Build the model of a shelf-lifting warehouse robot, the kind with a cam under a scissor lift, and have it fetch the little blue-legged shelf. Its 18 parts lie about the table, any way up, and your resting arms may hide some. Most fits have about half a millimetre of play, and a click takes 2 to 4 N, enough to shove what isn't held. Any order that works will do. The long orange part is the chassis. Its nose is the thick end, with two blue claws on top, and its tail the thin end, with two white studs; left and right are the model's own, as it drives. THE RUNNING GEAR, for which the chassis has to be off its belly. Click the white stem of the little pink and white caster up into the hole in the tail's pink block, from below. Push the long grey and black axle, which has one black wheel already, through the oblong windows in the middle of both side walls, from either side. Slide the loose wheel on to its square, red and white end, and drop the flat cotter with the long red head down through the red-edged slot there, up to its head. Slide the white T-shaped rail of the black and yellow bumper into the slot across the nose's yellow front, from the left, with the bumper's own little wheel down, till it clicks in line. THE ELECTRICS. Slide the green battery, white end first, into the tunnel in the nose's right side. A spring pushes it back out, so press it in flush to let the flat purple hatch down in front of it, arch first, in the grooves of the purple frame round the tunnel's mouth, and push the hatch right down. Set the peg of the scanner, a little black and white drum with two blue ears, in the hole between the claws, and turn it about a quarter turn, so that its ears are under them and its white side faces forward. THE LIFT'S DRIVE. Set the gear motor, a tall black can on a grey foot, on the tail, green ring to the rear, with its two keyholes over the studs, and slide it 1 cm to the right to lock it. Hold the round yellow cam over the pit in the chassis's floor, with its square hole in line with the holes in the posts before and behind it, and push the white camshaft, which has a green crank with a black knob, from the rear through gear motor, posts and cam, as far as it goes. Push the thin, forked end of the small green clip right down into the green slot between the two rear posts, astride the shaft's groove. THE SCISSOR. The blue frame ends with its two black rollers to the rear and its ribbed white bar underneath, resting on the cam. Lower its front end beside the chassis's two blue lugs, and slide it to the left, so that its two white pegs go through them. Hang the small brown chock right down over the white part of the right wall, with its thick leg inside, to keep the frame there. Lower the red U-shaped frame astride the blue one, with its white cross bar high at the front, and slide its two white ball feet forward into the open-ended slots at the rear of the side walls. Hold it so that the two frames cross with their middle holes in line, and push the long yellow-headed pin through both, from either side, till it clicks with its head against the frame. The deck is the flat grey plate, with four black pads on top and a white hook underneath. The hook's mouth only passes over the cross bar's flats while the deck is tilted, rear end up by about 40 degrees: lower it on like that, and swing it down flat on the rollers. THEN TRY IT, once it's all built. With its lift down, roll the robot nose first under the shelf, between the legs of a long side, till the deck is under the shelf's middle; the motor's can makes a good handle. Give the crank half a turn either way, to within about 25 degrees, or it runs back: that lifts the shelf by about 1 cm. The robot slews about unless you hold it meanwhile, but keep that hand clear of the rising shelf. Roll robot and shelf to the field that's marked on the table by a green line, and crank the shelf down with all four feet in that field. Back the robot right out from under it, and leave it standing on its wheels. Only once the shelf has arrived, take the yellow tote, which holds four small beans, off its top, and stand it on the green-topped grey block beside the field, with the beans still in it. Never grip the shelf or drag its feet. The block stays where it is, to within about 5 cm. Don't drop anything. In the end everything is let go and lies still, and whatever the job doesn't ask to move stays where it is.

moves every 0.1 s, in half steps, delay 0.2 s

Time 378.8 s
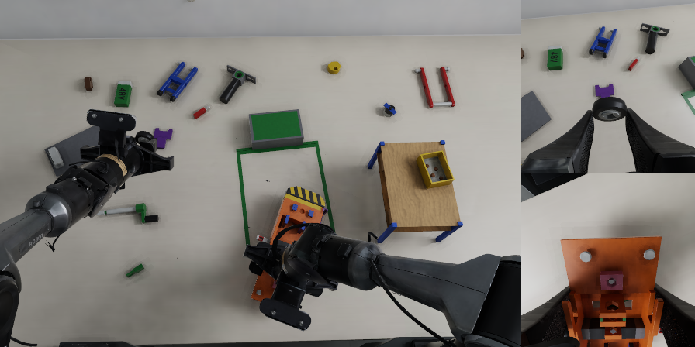C566 R508703291485599507407483532080 L444686351517569571598497480035

R499518497 L556484511520544517490
R499512497 L559486508520546517490
R500512496 L561488505521546515490
R500510496 L562488498519546514490
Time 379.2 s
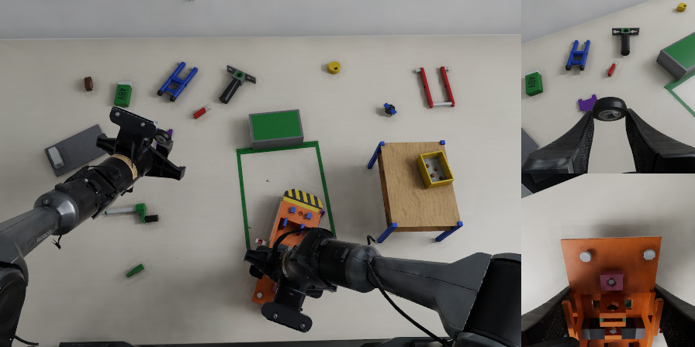C566 R508705290484598508406482530080 L452686352528565571591507458035

R500510496 L563488494519546514490
R502510497 L562492487518546513490
R501506498 L562494484519548512490
R501506498 L560496479517548511490
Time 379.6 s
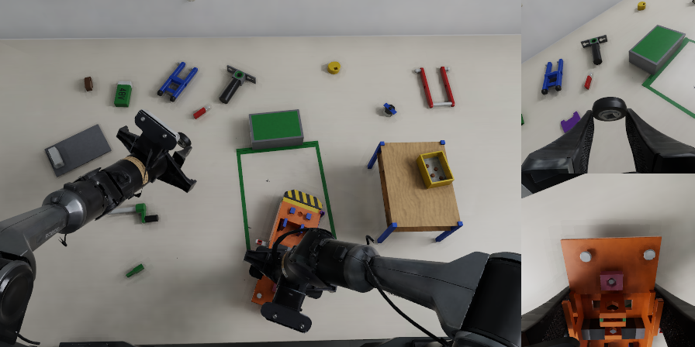C566 R508705290484598507406482530080 L462686350541562567576518438035

R501506498 L561498474515548509490
R501506498 L560502467515548509490
R501506498 L560502464514548508490
R501504498 L556504459514548508490
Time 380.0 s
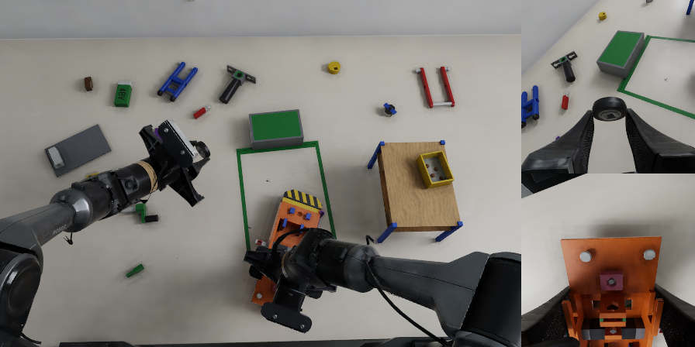C566 R508705290484598507406482530080 L471687345554560559556526421035

R501506498 L553504455512548507490
R501504498 L551506452511548505490
R501504498 L549506448511548505490
R501504498 L546506444511548505490
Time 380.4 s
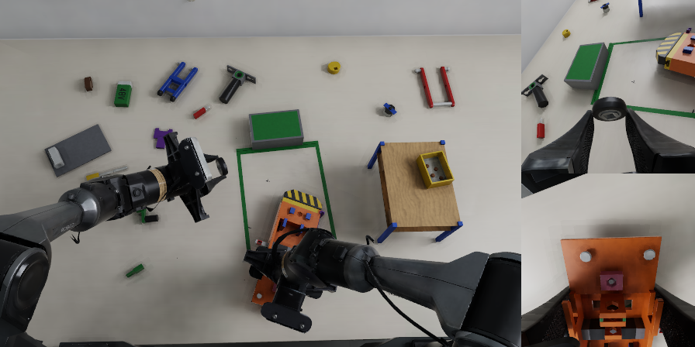C566 R508705290484598507406482530080 L480689338566560545532532411035

R501504498 L543508442510548504490
R501504498 L537512436508550503490
R501504498 L534514434506550501490
R501504498 L530512429506550501490
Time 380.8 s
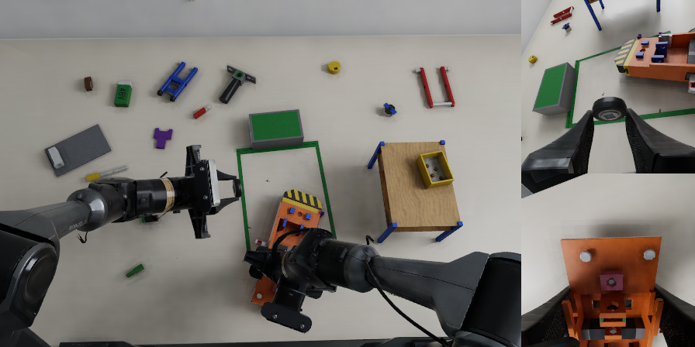C566 R508705290484598507406482530080 L487692328575560528507536407035

R501504498 L527512430506548501490
R501504498 L517504454504532500490
R501504498 L512508458503528499490
R501504498 L509512463503526499490
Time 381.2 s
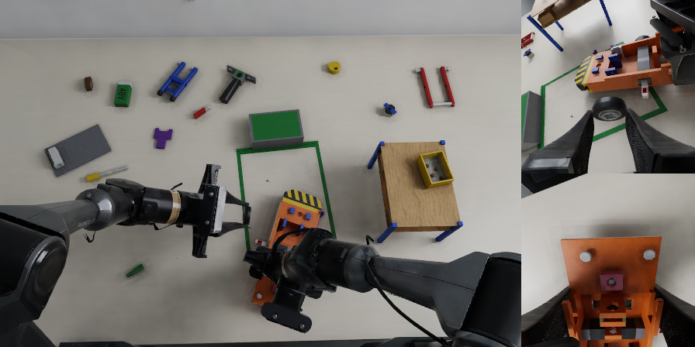C566 R508705290484598507406482530080 L491694316579560508482537409035

R501504498 L510516461504526498490
R501504498 L507510474504520498490
R501504498 L505512489504512498490
R501504498 L503516499
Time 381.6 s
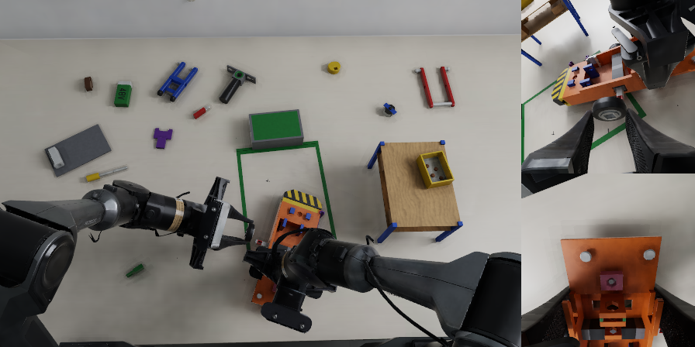C566 R508705290484598507406482530080 L493697309580560497469536412035

R501504498 L502518504
R501504498 L503516507
R501504498 L504510509
R501504498 L504510512
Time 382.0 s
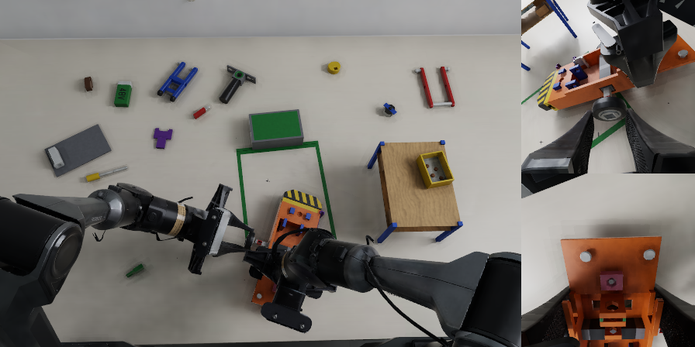C566 R508705290484598507406482530080 L492700307580560492464536414035

R501504498 L504510512
R501504498 L505510510
R501504498 L505504510
R501504498 L505500510
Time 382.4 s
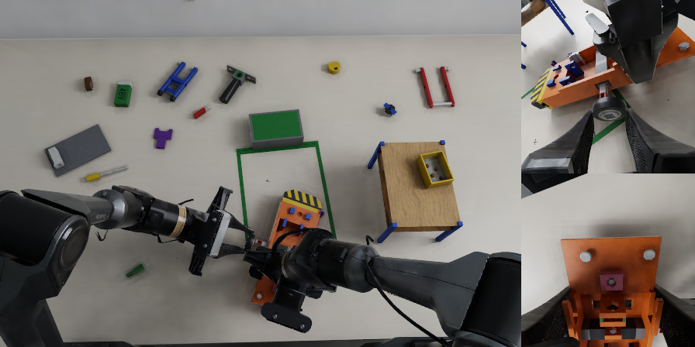C566 R508705290484598507406482530080 L492703307580560492464536414035

R501504498 L505496510
R501504498 L505496510
R501504498 L503496511
R501504498 L503496511
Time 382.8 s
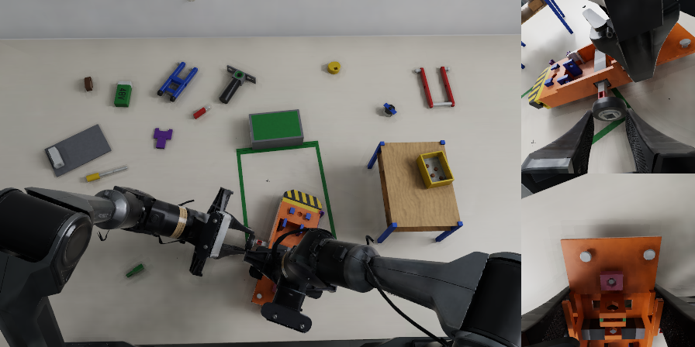C566 R508705290484598507406482530080 L493704307580560492464537414035

R501504498 L504496509
R501504498 L502496508
R501504498 L501498506
R501504498 L501498506
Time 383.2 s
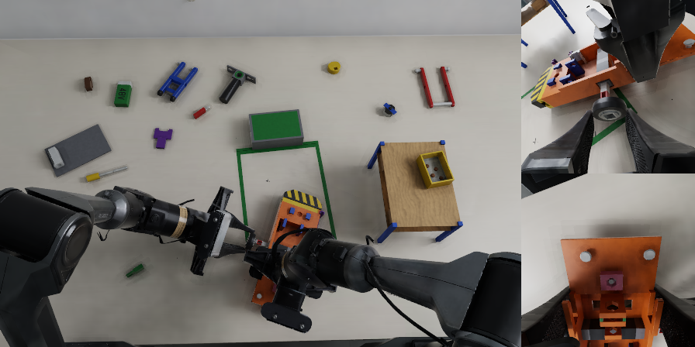C566 R508706290484598507406482530080 L493703307580560494465537414035

R501504498 L501498503
R501504498
R501504498
R501504498
R500504500
R500502500
R497500501
R498502499
hold
R501504498
R501506498
R501506498
R501506498
R501506498
R501506498
R501506498
R501506498
R501506498
R501506498
R501506498 L500496504498500503490
R501506498 L499492506496500507490
R501504498 L498494503496500507490
R501504498 L497498498499500506490
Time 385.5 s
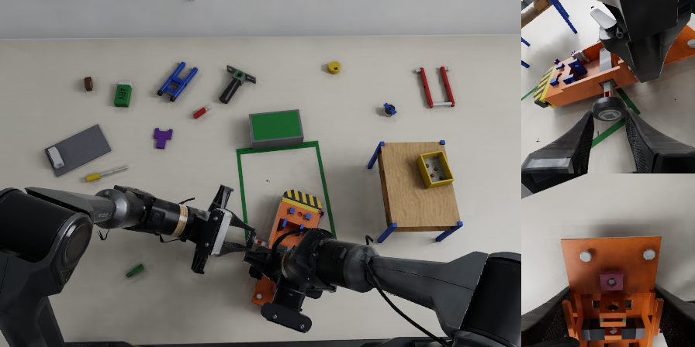C566 R508706290484598507406483530080 L493703308580559494466537414035

R501506498 L498502496
R501506498 L498502496
R501504498 L496502495
R501504498 L496502495
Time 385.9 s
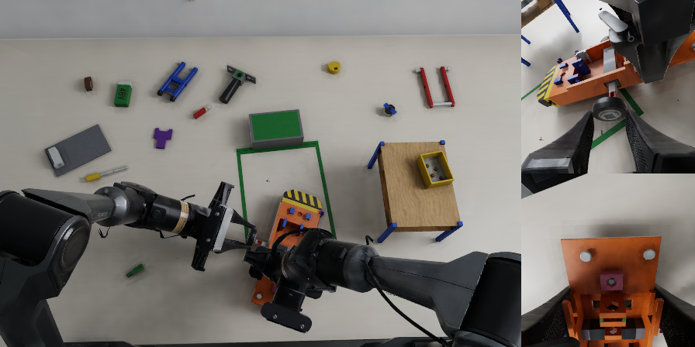C566 R508706290484598507406483530080 L493702309579561494466536413035

R501504498 L498504496
R501506498 L498504496
R501506498 L498502496
R501506498
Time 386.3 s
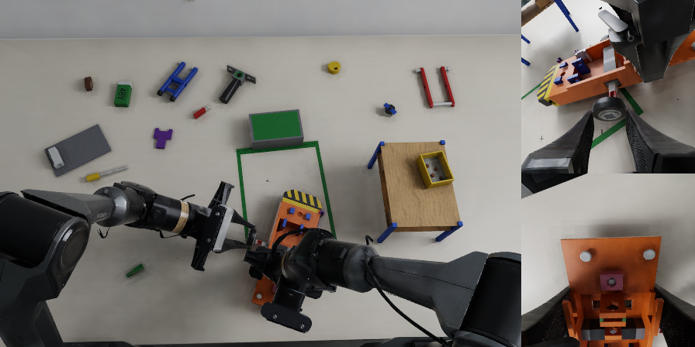C566 R508706290484598507406483530080 L493702309579561494465536413035

R501506498
R501504498
R501504498 L500502496497502501490
R501506498 L501504494
R501504498 L501502494
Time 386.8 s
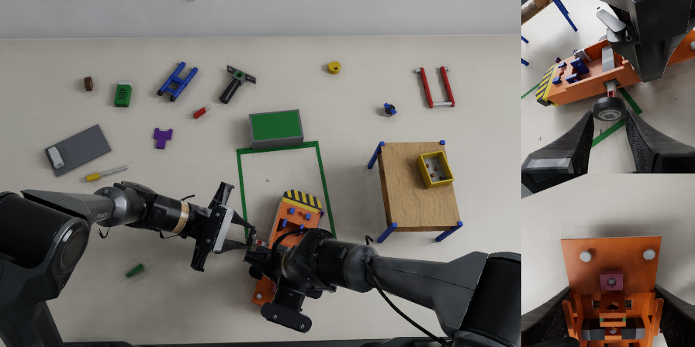C566 R508706290484598507406483530080 L493702309578562494465536413035

R501504498
R501506498
R501506498
R501504498
R501506498
R501504498
R501504498
R501504498
R501504498
R501504498 L501502498
R501504498 L503502499
R501504498 L504502498
R501506498 L506502499
R501506498 L506504499
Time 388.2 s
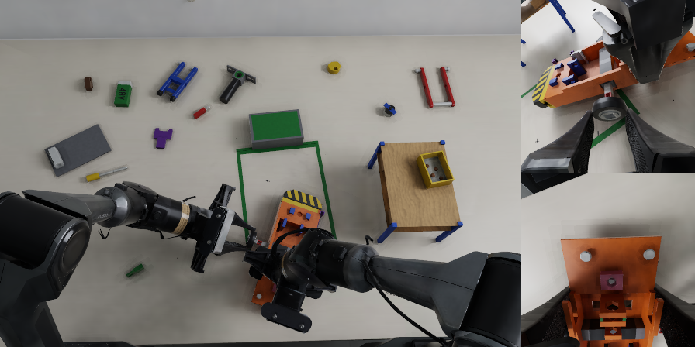C566 R508706290484598507406483530080 L493702308578562492464535414035

R501504498 L504504500
R501504498 L507504500
R501504498 L509502501
R501504498 L507502500
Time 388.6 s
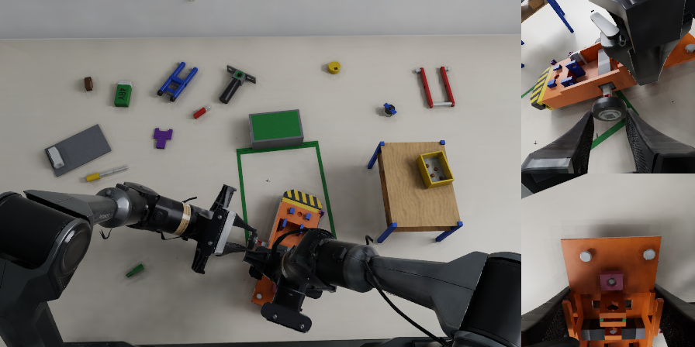C566 R508706290484598507406483530080 L494703307578562492463535414035

R501504498 L506500501
R501504498 L504500500
R501504498 L504500500
R501506498 L504500500
R501504498 L504500500
R501504498
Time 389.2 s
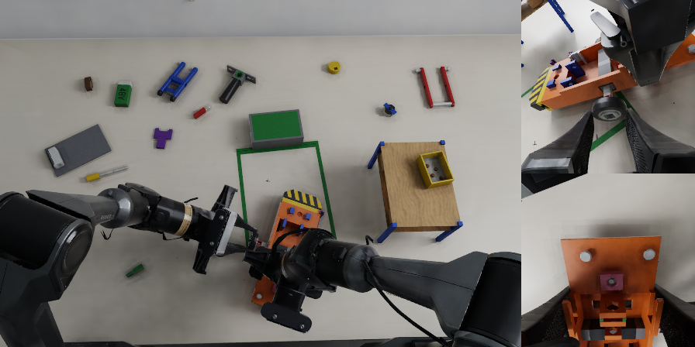C566 R508706290484598507406483530080 L494703307578562492464535413035

R501506498
R501504498
R501504498
R501504498
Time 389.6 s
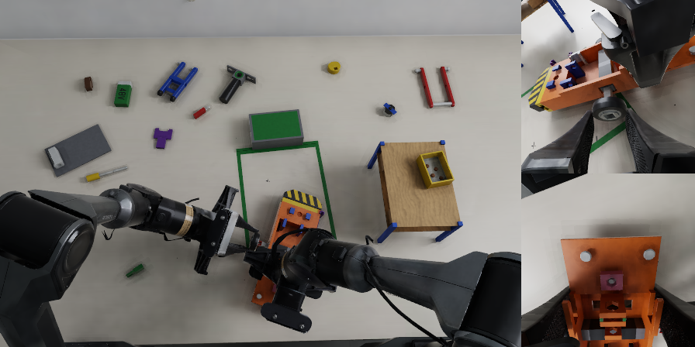C566 R508706290484598507406483530080 L495703307578562492464534413035

R501504498 L499498502
R501504498 L504500500
R501504498 L510502499
R501504498 L513502498
R501504498 L515502498
R501506498 L517502496
R501504498 L514502497
R501504498 L515502498
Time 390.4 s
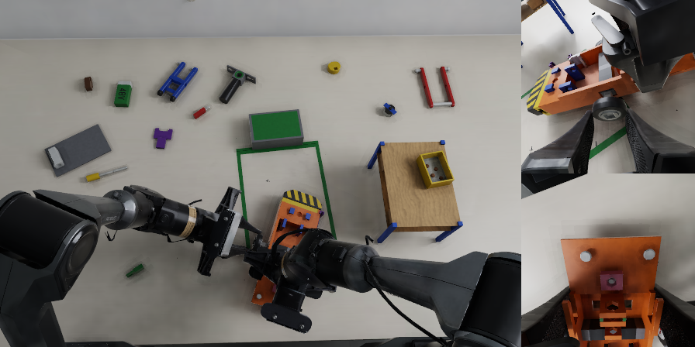C566 R508706290484598507406483530080 L496703306578562492465534413035

R501504498 L515502498
R501504498 L515502498
R503504499 L510500499
R502504501 L506500501
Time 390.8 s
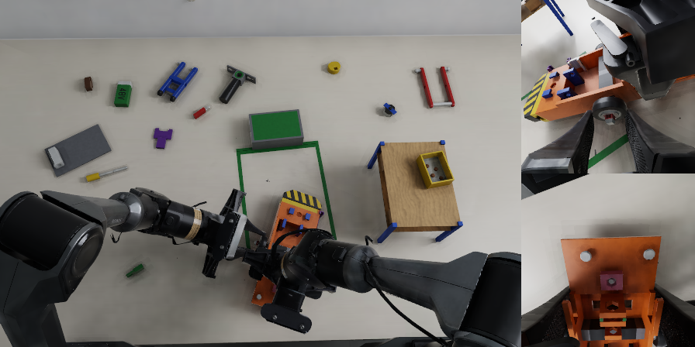C566 R508706290484598507406483529080 L498704306578562492465534413035

R502504501 L507502500501504498490
R502504501 L511504497
R503504499 L515504495500504496490
R502504501 L500500500500500500490
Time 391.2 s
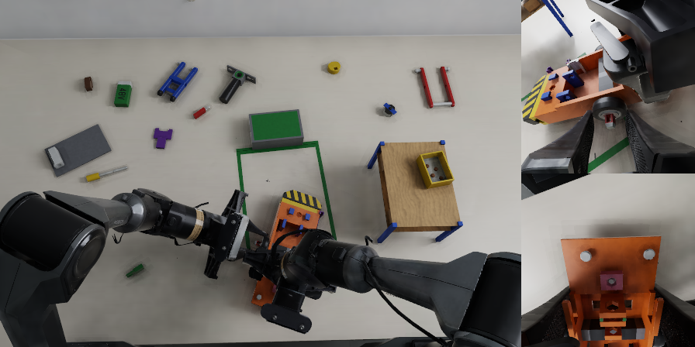C566 R508706290484598507406483529080 L499704305578562492464534413035

L500500500
hold
hold
L497498501
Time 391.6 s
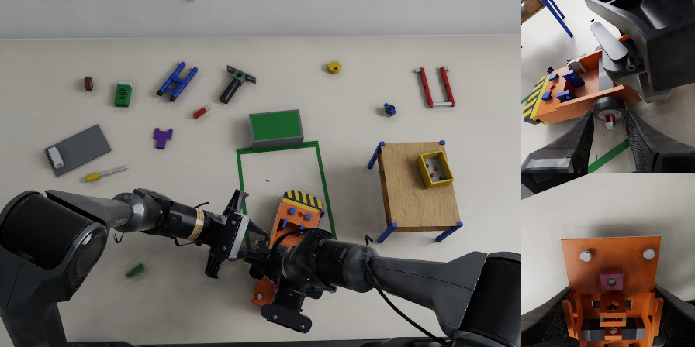C566 R508706290484599507406483530080 L499704306579561492465535413035

L495496504501500503490
L495496504503500502516
L496498502503500502516
L496498502503502502514
L495498504
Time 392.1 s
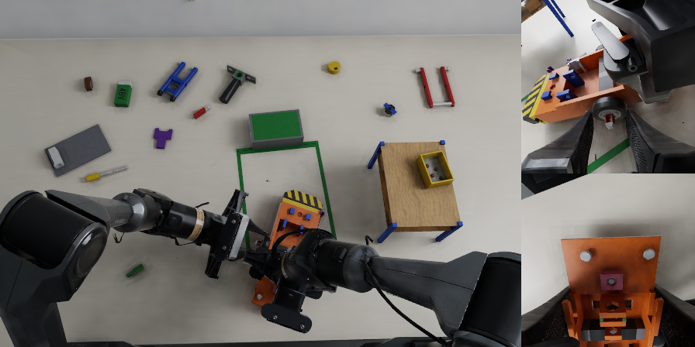C566 R508706290484599507406483530080 L499704306579561492465534413042

L495498504
L497498505
L500498504
L494496506
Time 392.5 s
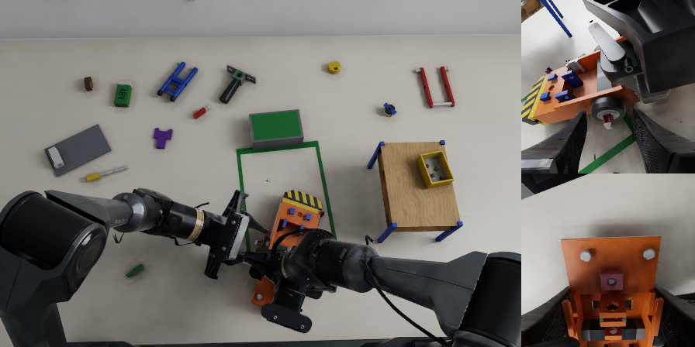C566 R508706290484599507406483530080 L499704305578561492464534413050

L490492505
L474478505
L454466507
L459476521496490500500
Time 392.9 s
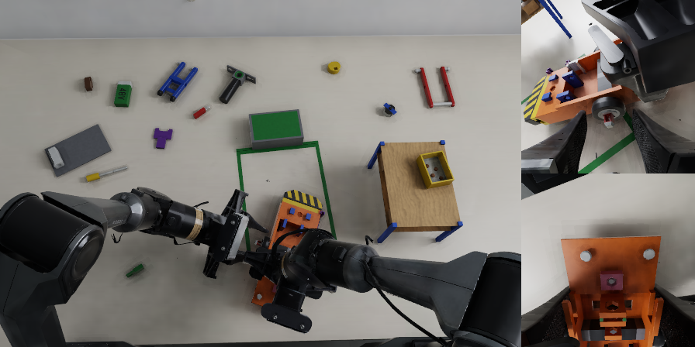C566 R508706290484599507406483530080 L498703306578562492463535414050

L472492530491484499500
L484502549488476497500
L487502567487470494500
L483506584485464493496
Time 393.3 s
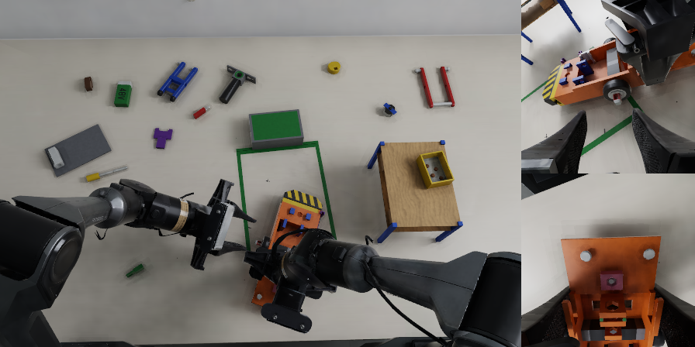C566 R508706290484599507406483530080 L493699310578563496467535412050

L479508591485460493500
L480508577487466494500
L475510579487466494495
L471512581486464492495
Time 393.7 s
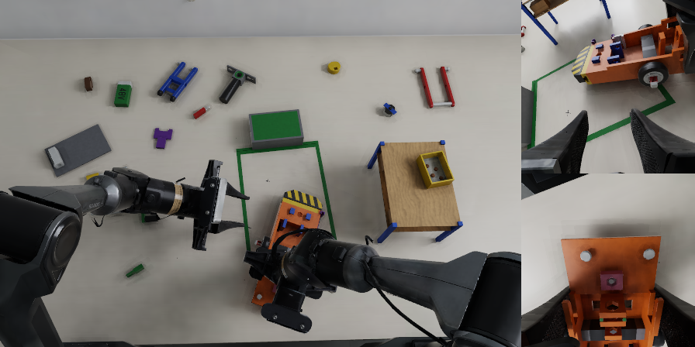C566 R508706290484599507406483530080 L490699322579560506483531406047

L473512575488468493500
L469510577486466492495
L465510579486464492495
L467510572486466492500
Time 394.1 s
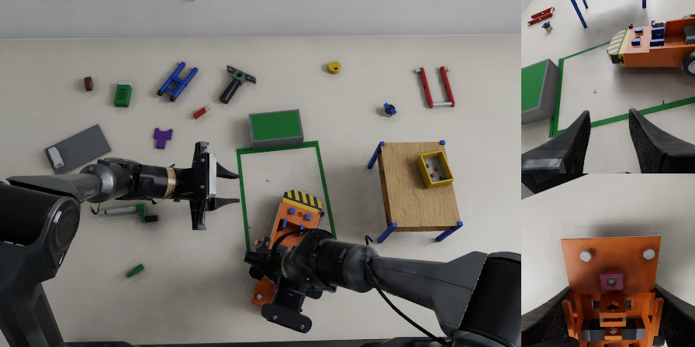C566 R508706290484599507406483530080 L487700333580558516500527404041

L462512573486466492500
L457512577487464490500
L459512571489468491500
L453512572487466490500
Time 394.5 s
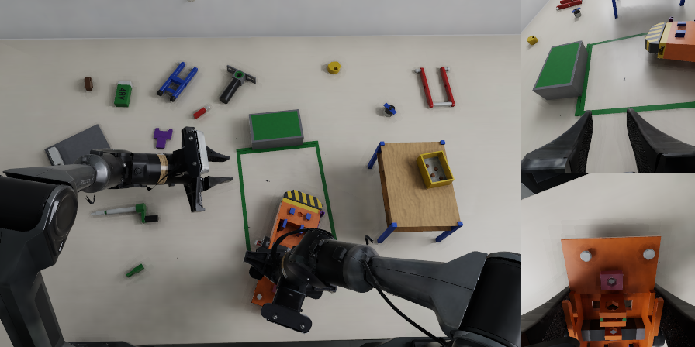C566 R508706290484599507406483530080 L482700345578556526516521404038

L450514573488464488500
L453514565488468488500
L447514566488466488500
L445512567488466488500
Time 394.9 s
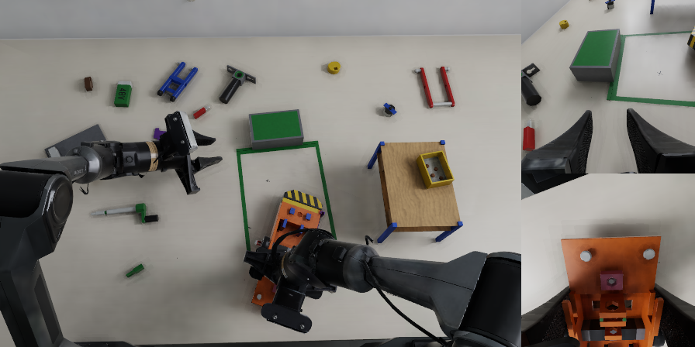C566 R508706290484599507406483530080 L475701356576554536533515407038

L447512563488468488500
L449512556490470489500
L454512547490474489500
L461512540492478490500
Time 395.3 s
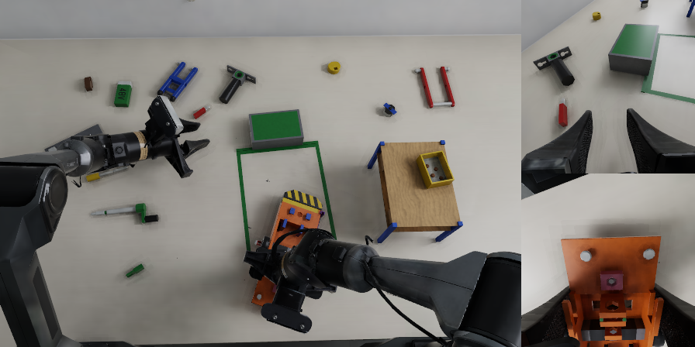C566 R508706290484599507406483530080 L468702365572552545548509413038

L467512534494482491500
L475510525494486494500
L477510521496488495500
L478510520496488495500
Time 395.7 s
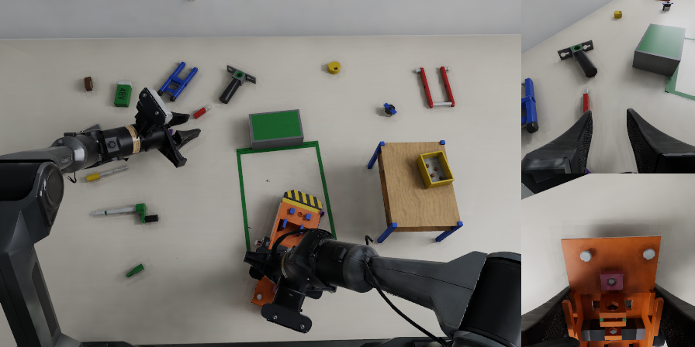C566 R508706290484599507406483530080 L462703371570551551556505418038

L478510520496488495500
L477510519496488495500
L480510518496488495500
L481510516496488495500
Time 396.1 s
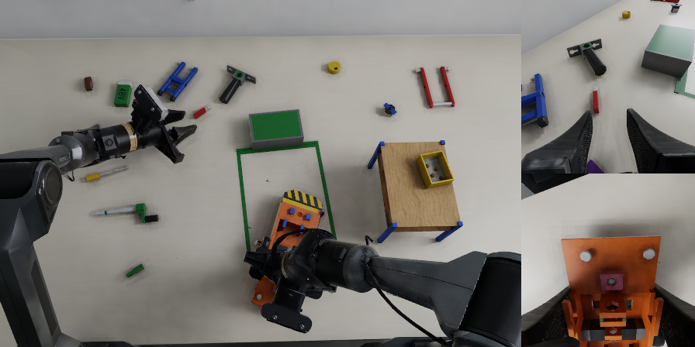C566 R508706290484599507406483530080 L460703373568550553560503420038

L484510514496490495500
L486510510496492495500
L490508508498494496500
L491508506498496496500
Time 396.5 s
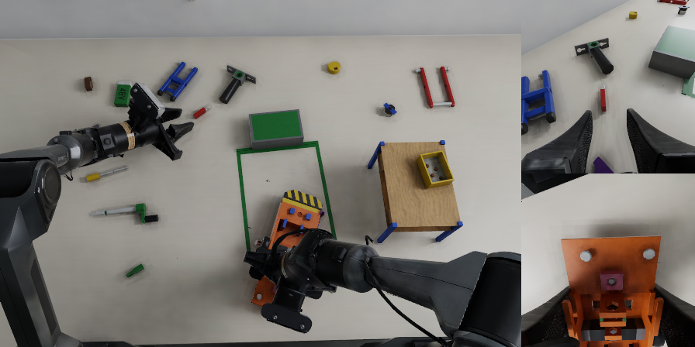C566 R508706290484599507406483530080 L459703374567550554562501422038

L492508505
L494508506
L495506504
hold
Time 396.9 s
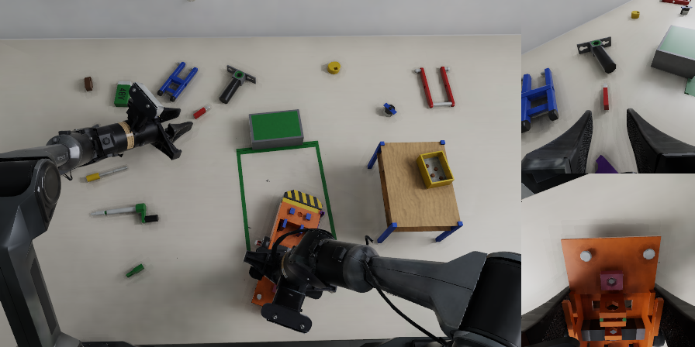C566 R508706290484599507406483530080 L458704375567550555563501422038

hold
hold
L503498499
hold
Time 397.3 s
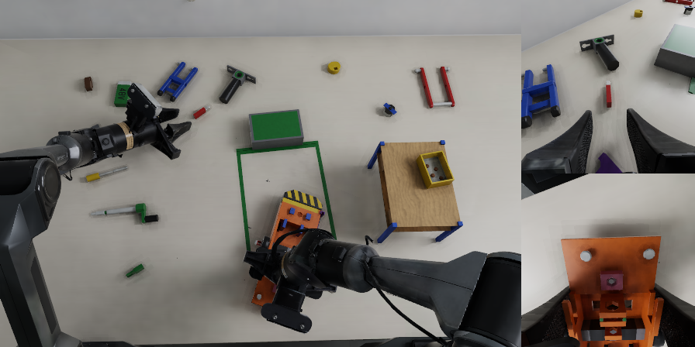C566 R508706290484599507406483530080 L457705375567550555564500423038

hold
hold
hold
L514504508499500502488
L524506515499500502488
